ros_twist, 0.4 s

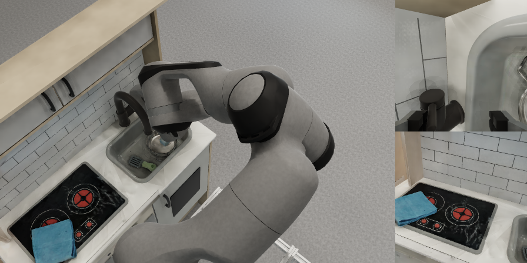R 461 -328 101, 72 27 -64, -66 -1 -75, 58. Camera -82 38 1052, 34 -39 -86, -76 -65 0

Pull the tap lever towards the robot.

twist: {linear: {x: 0.020, y: 0.001, z: 0.029}, angular: {x: 0.00, y: -0.01, z: 0.00}}
gripper: {position: 0.057}
